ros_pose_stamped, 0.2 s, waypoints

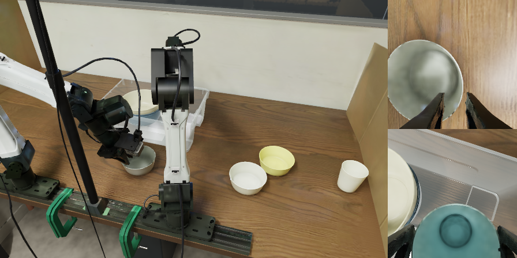R 453 -101 171, 53 18 -83, 31 -95 0, 76. L 139 -37 91, 19 -33 -92, -98 4 -22, 23. Camera -438 -412 728, 76 21 -62, 27 -96 1
right_pose: {position: {x: 0.4526, y: -0.1011, z: 0.1710}, orientation: {x: -0.944, y: -0.152, z: -0.289, w: 0.047}}
right_gripper: {position: 0.0765}
left_pose: {position: {x: 0.1395, y: -0.0372, z: 0.0912}, orientation: {x: 0.667, y: -0.719, z: 0.191, w: 0.044}}
left_gripper: {position: 0.0227}

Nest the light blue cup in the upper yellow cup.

right_pose: {position: {x: 0.4540, y: -0.1007, z: 0.1759}, orientation: {x: -0.943, y: -0.150, z: -0.295, w: 0.048}}
right_gripper: {position: 0.0648}
left_pose: {position: {x: 0.1396, y: -0.0375, z: 0.0915}, orientation: {x: 0.667, y: -0.719, z: 0.191, w: 0.044}}
left_gripper: {position: 0.0230}
